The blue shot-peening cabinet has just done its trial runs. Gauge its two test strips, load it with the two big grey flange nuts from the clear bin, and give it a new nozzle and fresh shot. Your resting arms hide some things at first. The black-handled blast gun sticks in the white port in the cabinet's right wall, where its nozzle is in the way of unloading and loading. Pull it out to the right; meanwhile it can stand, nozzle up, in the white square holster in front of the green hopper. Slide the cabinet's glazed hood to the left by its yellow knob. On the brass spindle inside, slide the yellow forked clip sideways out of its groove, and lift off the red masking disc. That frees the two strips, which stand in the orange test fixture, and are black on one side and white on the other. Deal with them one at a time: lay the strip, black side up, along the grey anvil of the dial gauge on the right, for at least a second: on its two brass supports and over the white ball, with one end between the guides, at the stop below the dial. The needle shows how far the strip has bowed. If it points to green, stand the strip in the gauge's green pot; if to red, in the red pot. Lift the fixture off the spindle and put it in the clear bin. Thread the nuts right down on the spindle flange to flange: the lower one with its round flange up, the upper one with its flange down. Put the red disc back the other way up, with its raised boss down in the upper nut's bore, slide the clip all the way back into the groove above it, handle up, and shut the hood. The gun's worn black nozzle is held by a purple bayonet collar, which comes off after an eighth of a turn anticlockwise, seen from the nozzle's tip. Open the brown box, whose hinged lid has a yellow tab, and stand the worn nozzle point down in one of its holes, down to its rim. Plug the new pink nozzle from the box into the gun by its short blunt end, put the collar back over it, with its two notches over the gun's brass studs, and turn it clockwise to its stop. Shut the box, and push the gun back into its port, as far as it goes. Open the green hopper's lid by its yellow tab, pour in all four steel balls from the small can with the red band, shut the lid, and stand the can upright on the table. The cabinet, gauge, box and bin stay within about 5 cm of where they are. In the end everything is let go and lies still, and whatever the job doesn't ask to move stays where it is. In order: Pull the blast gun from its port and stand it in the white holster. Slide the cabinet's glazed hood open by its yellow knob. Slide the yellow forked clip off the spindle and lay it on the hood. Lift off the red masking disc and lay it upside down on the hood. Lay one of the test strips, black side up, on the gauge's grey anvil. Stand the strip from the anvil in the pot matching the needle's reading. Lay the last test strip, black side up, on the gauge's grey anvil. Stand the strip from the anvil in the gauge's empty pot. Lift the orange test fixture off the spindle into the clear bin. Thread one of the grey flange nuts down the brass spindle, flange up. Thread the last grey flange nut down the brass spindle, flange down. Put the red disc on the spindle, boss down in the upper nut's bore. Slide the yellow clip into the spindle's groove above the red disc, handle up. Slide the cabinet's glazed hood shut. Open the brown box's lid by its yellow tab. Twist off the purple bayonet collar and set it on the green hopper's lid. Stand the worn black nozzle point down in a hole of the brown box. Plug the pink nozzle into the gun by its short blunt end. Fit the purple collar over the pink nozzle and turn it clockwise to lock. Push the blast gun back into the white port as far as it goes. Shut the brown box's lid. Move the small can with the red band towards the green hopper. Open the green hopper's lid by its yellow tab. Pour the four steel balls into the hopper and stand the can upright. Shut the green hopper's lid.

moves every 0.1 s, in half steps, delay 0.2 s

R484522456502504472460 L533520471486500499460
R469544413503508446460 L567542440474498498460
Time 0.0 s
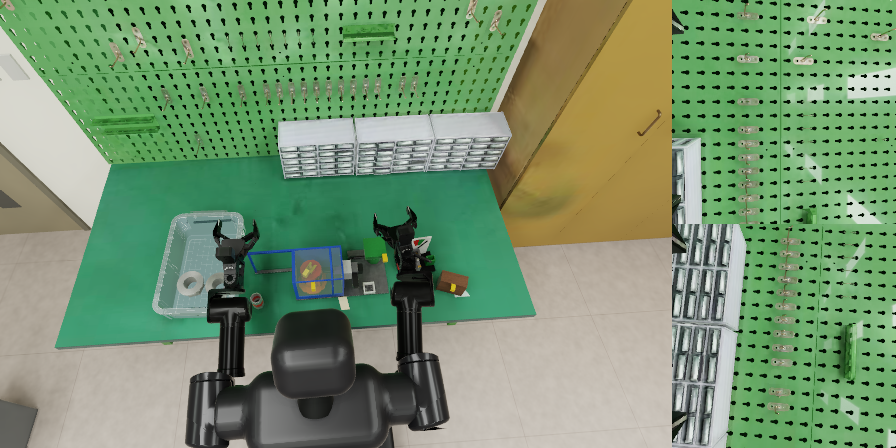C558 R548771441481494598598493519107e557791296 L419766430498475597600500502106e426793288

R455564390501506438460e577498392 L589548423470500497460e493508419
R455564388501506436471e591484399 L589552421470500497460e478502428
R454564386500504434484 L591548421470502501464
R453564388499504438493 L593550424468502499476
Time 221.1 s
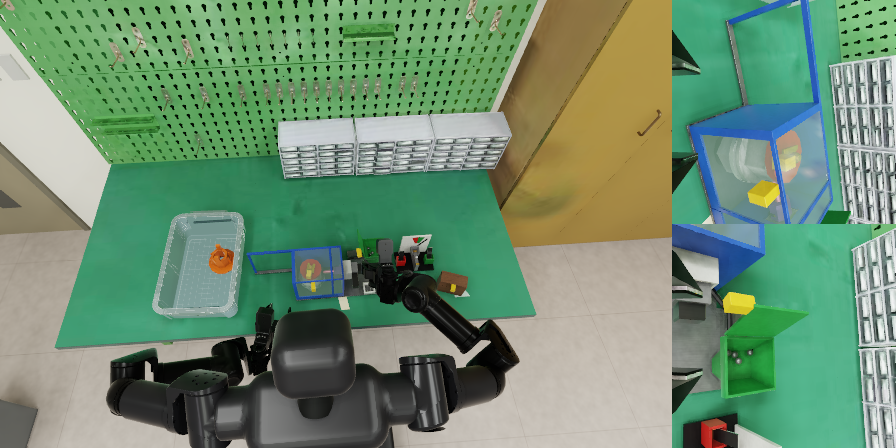C558 R529810407487573567599509510040e599766309 L453819368516547587598500481059e372755292

R501494506
R502496504
R502496504
R502496504
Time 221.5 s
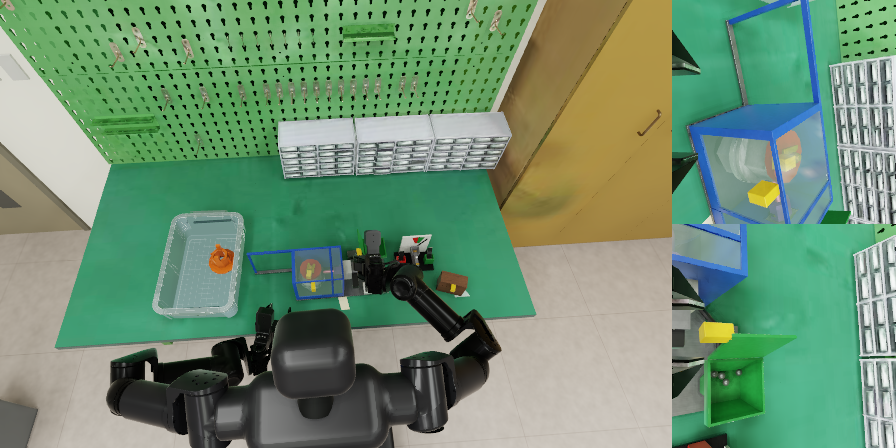C558 R525808410485573567599510510037e592769316 L453819368516547587598500481059e372755292

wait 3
R496524524
R492548547
R491544537
R492524521
R519504512507518515500
R543494508514536529500
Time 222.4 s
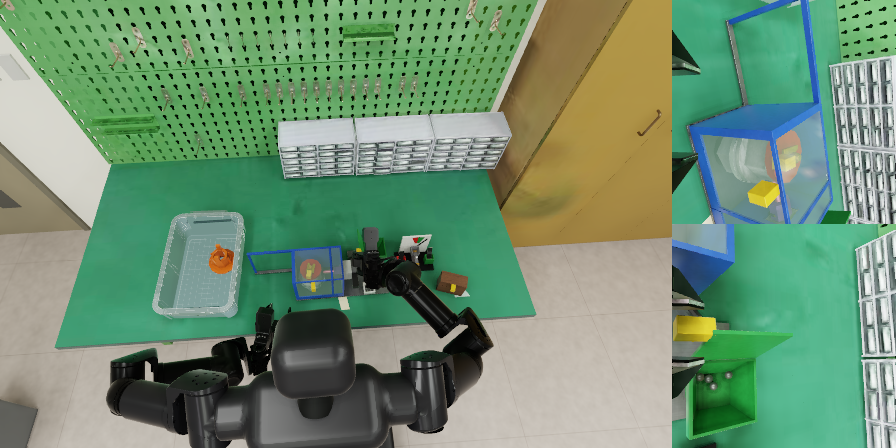C558 R524815417486573567599510510037e589771316 L453819368516547587598500481059e372755292

R558508497515540533500
R559520493515538535500
R557530491515536537500
R553536492515536537500
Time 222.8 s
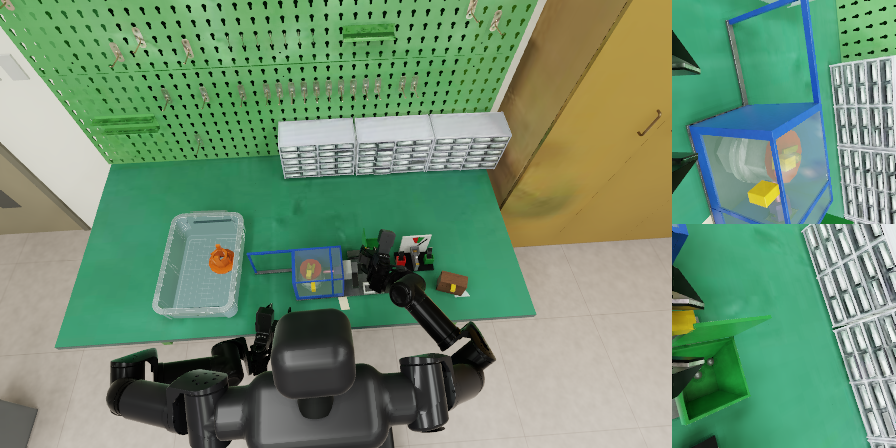C558 R534813420489560579593534487037e589776307 L453819368516547587598500481059e372755292

R547548492515534537500
R541554491517534538500
R535560491517532540500e429546444
R527564492519530540500
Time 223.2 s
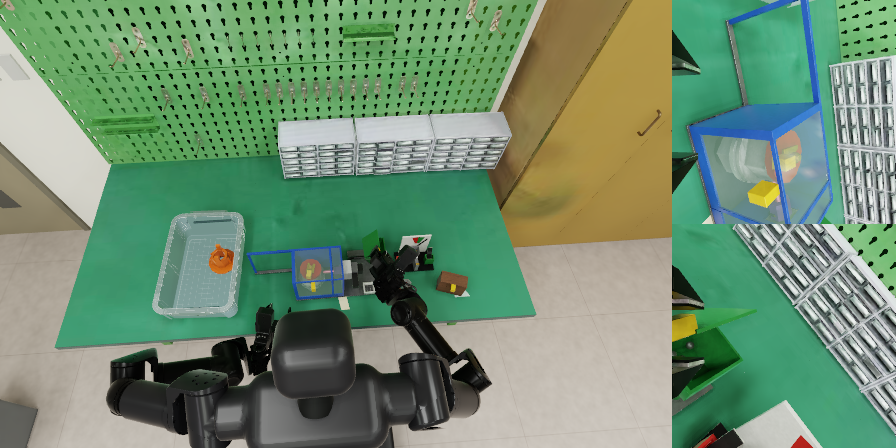C558 R544819421496545589575561473037e583783294 L453819368516547587598500481059e372755292

R521568492519530542500
R513570493519528542500
R504544494510516525500
R501520494499506506500
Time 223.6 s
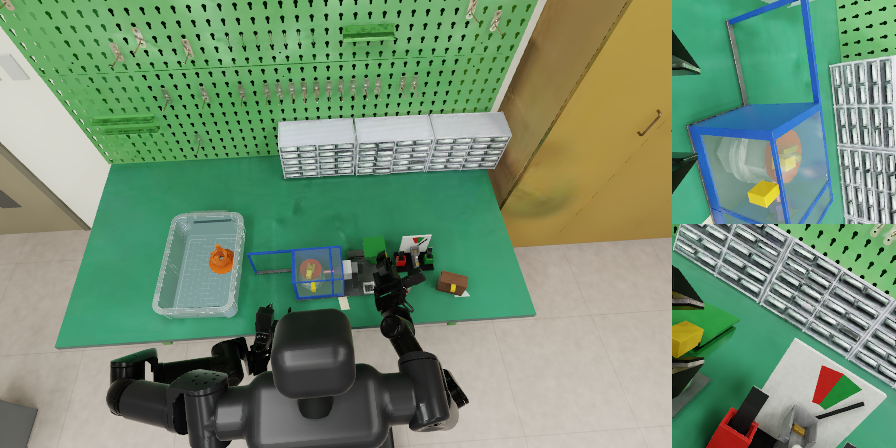C558 R548830421503529596547584473037e570790288 L453819368516547587598500481059e372755292

R502506496
R502506496
R502506498
R502506498
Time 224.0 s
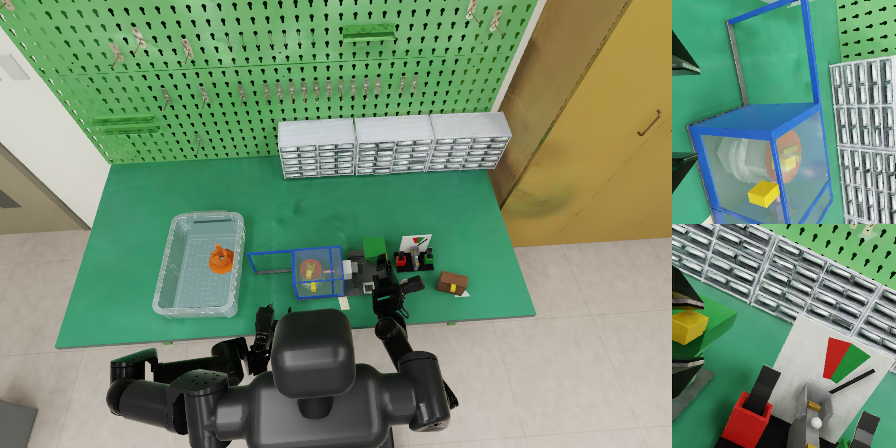C558 R548832421504528596544585473037e566791285 L453819368516547587598500481059e372755292

R502506498
R502506498
R502506498
R502504498
R502504498
R502504498
R500504498
R500504498
R501490470496498496500
R499474442495494492500
R497462423496488482500
R493456419496484472500
R494456411499478460500
R494458403498472450500
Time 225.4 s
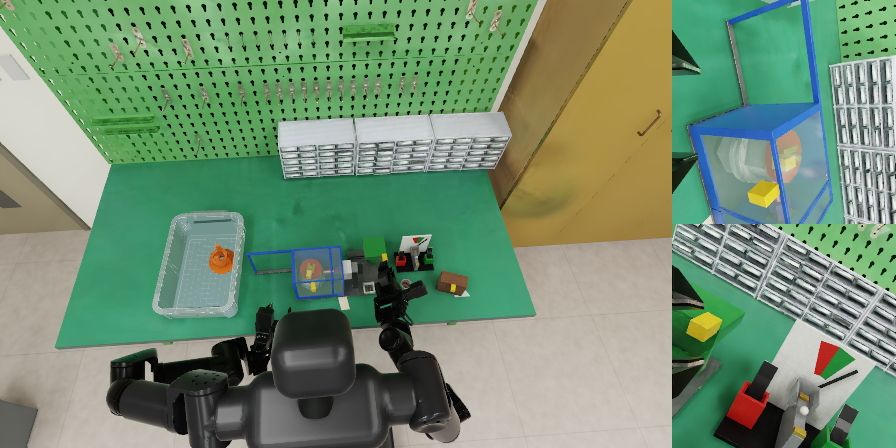C558 R549826407504533594556577471037e575787276 L453819368516547587598500481059e372755292

R495460399497472446500
R494458401499472446500
R491476439499480470500
R492494477499492494500
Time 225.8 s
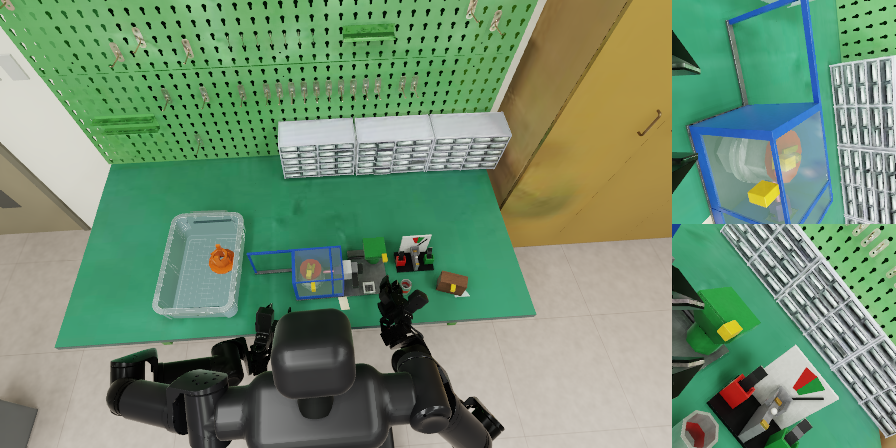C558 R550817388500533594585549482037e590779266 L453819368516547587598500481059e372755292

R492496497
R494494501
R494492501
R492492501
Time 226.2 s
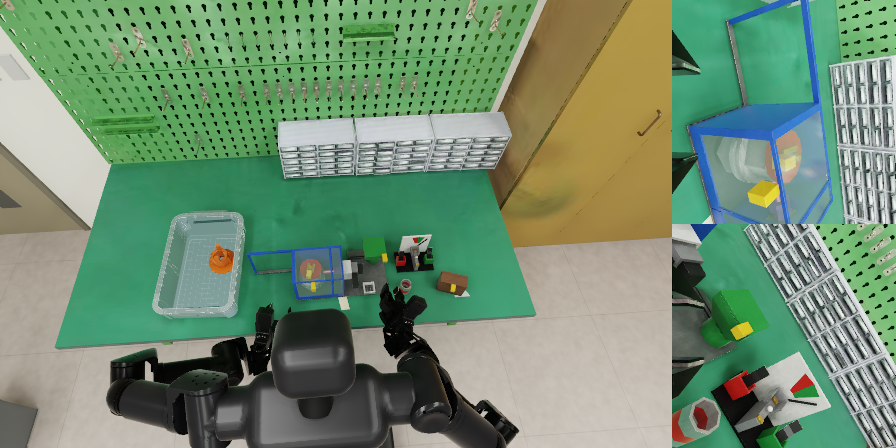C558 R549817385499535594587546484037e595774264 L453819368516547587598500481059e372755292

R494494499
R496498500
hold
hold
hold
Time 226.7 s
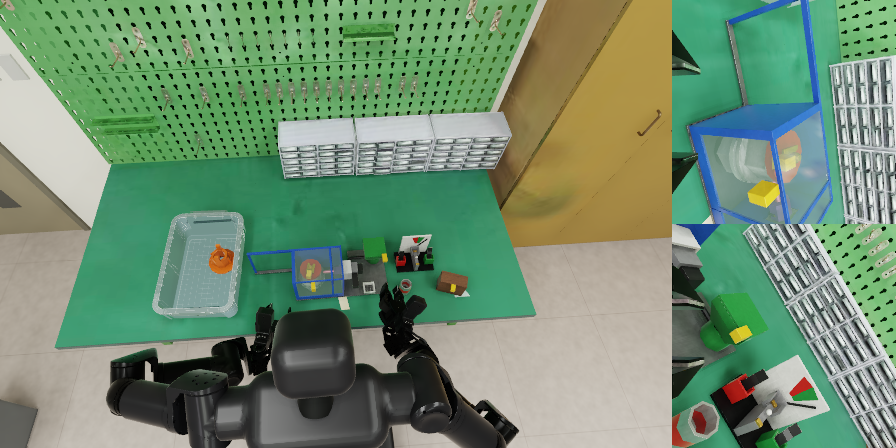C558 R549817385498534594587547485037e595774264 L453819368516547587598500481059e372755292

hold
hold
hold
hold
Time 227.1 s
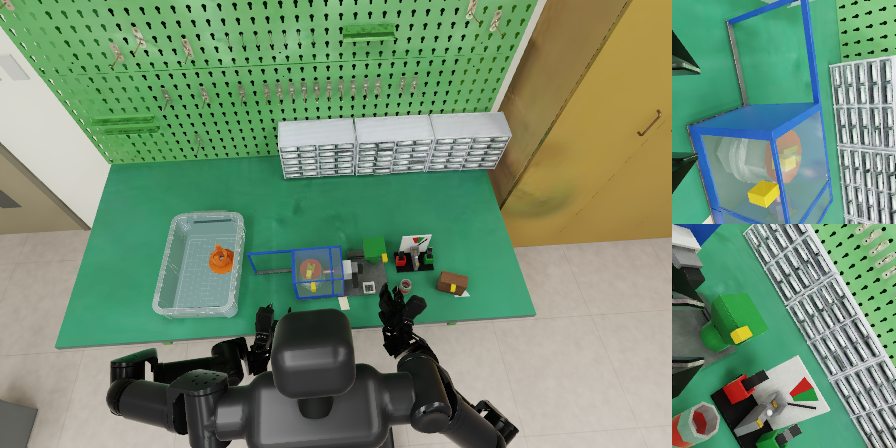C558 R549817385498534594587547485037e595774264 L453819368516547587598500481059e372755292

hold
hold
hold
hold
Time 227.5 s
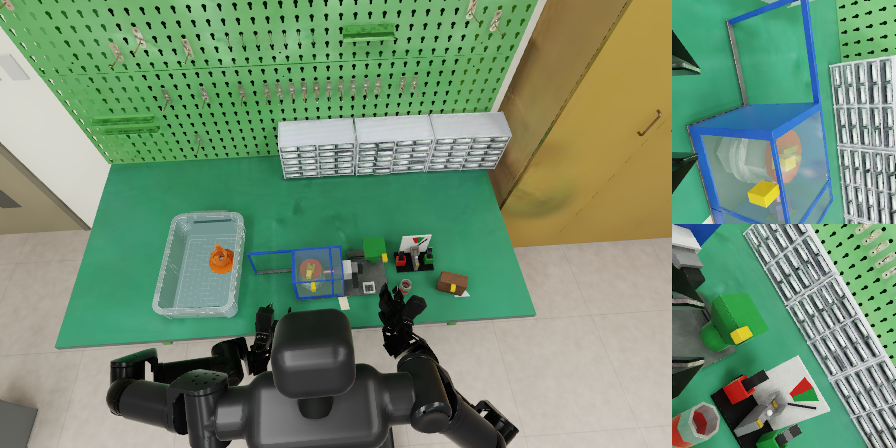C558 R549817385498534594587547485037e595774264 L453819368516547587598500481059e372755292

hold
hold
hold
hold
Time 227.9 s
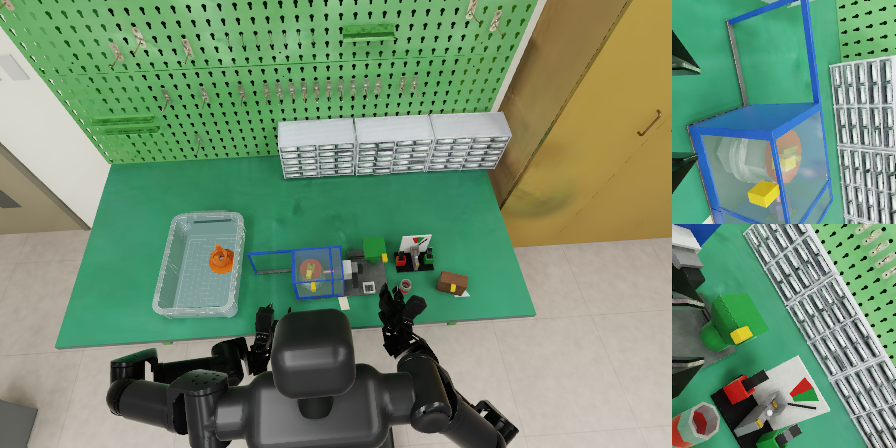C558 R549817385498534594587547485037e595774264 L453819368516547587598500481059e372755292

done
